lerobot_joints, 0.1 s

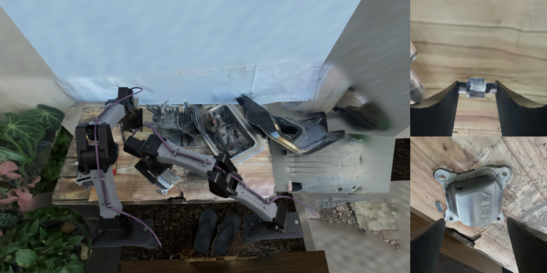R joints 65 145 141 -76 4 18, 207 149 65, 13 14 -98, 73 -68 0, 75. L joints 0 126 96 -42 -1 -4, 462 300 16, 32 3 -95, 7 -100 0, 43. Camera -122 -17 925, 50 -2 -86, -4 -100 0
{"right_j1.pos": 65.2, "right_j2.pos": 144.7, "right_j3.pos": 141.0, "right_j4.pos": -75.9, "right_j5.pos": 3.7, "right_j6.pos": 17.7, "right_grip.pos": 86, "left_j1.pos": -0.2, "left_j2.pos": 125.9, "left_j3.pos": 96.3, "left_j4.pos": -41.7, "left_j5.pos": -1.4, "left_j6.pos": -3.8, "left_grip.pos": 50}

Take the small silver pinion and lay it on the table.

{"right_j1.pos": 65.2, "right_j2.pos": 144.7, "right_j3.pos": 141.0, "right_j4.pos": -75.9, "right_j5.pos": 3.7, "right_j6.pos": 17.7, "right_grip.pos": 87, "left_j1.pos": -0.2, "left_j2.pos": 126.0, "left_j3.pos": 96.4, "left_j4.pos": -41.8, "left_j5.pos": -1.4, "left_j6.pos": -3.8, "left_grip.pos": 37}
